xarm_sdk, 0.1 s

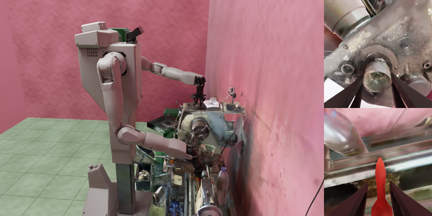R 618 -241 24, 52 -10 -85, -20 -98 0, 38. L 571 409 322, -3 0 -100, -81 58 2, 45. Base. Head 5 60. Camera 498 -1634 1024, -11 93 -34, 99 12 0
right.set_servo_cartesian([617.5, -241.1, 23.8, -179.7, -31.8, -11.5])
right.set_gripper_position(363)
left.set_servo_cartesian([571.0, 408.5, 321.9, 178.6, -0.9, -125.5])
left.set_gripper_position(428)
base.move(0.0, 0.0, 0.0)
head.move(5.1, 60.1)

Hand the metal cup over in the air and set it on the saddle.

right.set_servo_cartesian([617.5, -241.1, 23.8, -179.8, -31.8, -11.4])
right.set_gripper_position(376)
left.set_servo_cartesian([575.5, 407.8, 354.2, 179.4, -0.6, -125.5])
left.set_gripper_position(0)
head.move(5.1, 60.2)
